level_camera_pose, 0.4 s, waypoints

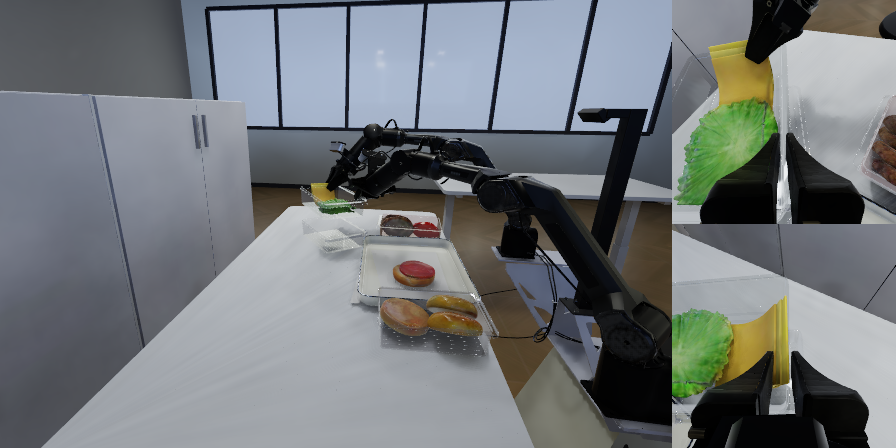R -19 238 1094, -64 68 -36, -41 9 91, 15. L 69 243 982, -47 57 67, 88 22 42, 5. Camera 398, 0 32 95, 100 -1 0
R495559523436568464459509591015 L517561495453557567588522542005

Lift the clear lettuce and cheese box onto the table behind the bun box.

R495557523435567464458508591000 L517559495453556568588523542000
